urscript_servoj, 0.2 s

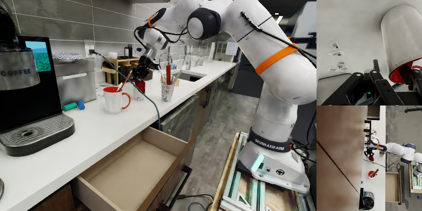R joints 7 44 -36 -76 59 95 -117, 703 -76 296, 5 57 -82, -98 20 9, 36. Camera 91 629 554, 47 -78 -40, -83 -55 9
servoj([0.1263, 0.7724, -0.6338, -1.3340, 1.0246, 1.6664, -2.0439])
rq_move(149)

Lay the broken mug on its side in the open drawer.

servoj([0.1322, 0.7485, -0.6321, -1.3773, 1.0374, 1.6938, -2.0803])
rq_move(151)
